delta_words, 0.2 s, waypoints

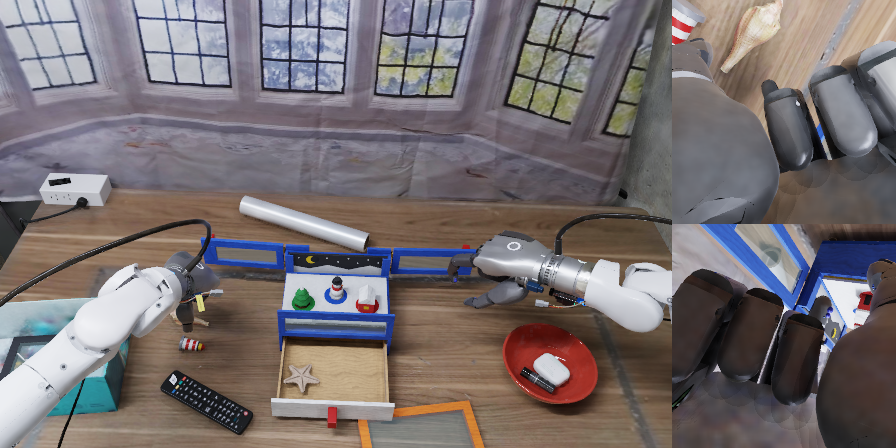R 246 766 646, -34 91 23, 47 37 -80, 34, tips -50 -139 237, -46 -183 236, -17 -140 136, 2 -141 135, 18 -144 125. L -245 850 649, -42 90 10, 16 -4 99, 47, tips -64 137 229, -64 196 229, -28 144 137, -6 148 132, 11 151 128. Camera 918, 2 69 72, 100 -3 0

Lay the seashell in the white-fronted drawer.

R right 0 tipaway 0 open 3t500500500i500501500 L left 17 down 1 away 14 cw 3 tipleft 2 close 1m500500500l500500500
